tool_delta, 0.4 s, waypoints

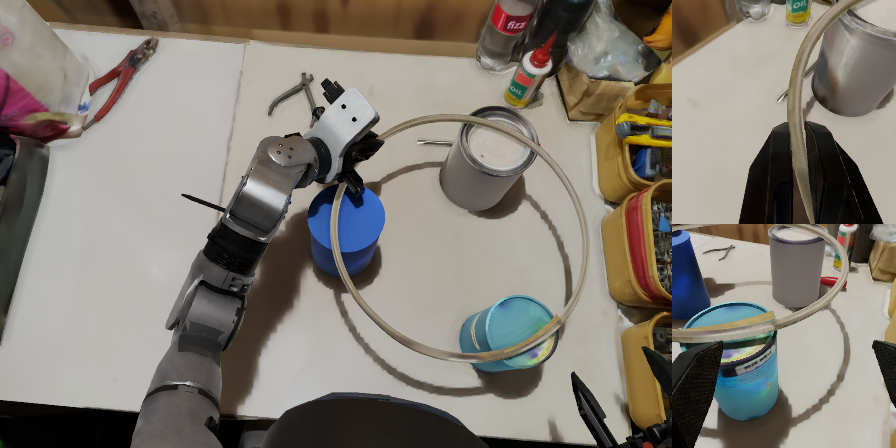R 302 558 23, -30 27 92, 95 1 31, 82. L 55 585 318, 69 53 49, 58 -1 -81, 7. Camera 732, 0 95 32, 100 0 0

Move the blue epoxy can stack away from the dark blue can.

R500500500500500500500 L500500500500500500527
